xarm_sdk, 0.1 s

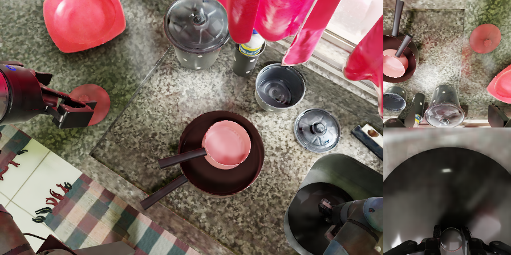R 551 -253 36, 0 0 -100, 17 98 0, 27. L 366 368 589, 46 0 -89, 0 100 0, 88. Camera 296 83 1108, 24 16 -96, 55 -84 0
right.set_servo_cartesian([550.5, -253.0, 35.9, 179.7, 0.0, 170.0])
right.set_gripper_position(264)
left.set_servo_cartesian([366.3, 367.9, 588.9, -179.9, 27.2, -179.9])
left.set_gripper_position(849)

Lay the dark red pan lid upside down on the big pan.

right.set_servo_cartesian([550.4, -253.0, 49.1, 179.7, 0.0, 170.0])
right.set_gripper_position(2)
left.set_servo_cartesian([378.9, 362.1, 588.1, -180.4, 26.4, -184.0])
left.set_gripper_position(462)
